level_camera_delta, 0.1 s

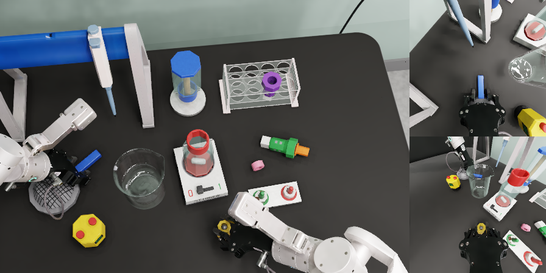R 38 944 219, -69 61 39, 49 0 87, 23. L -268 987 353, 29 91 31, 71 1 -70, 36. Camera 1007, 0 92 39, 100 0 0

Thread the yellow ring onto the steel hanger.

R500522499499500500489 L501501500500500500501
